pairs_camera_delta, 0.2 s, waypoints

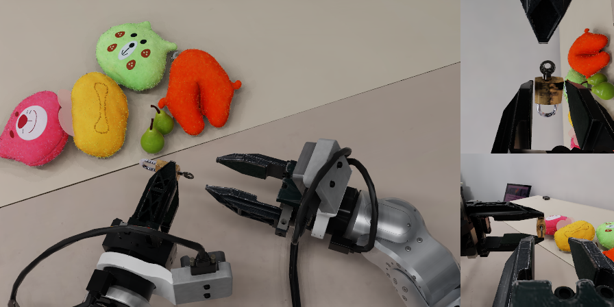R -9 22 621, -95 -27 15, 31 -83 46, 29. L -59 25 626, 31 -82 48, -1 50 87, 24. Camera 682, 0 -47 -88

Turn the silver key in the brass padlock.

R: position x=-10 y=-1 z=+0 rotation rx=+0.3 ry=+0.1 rz=+0.2 grip=-1 | L: position x=+0 y=-3 z=-4 rotation rx=+0.8 ry=+0.2 rz=-0.1 grip=-24
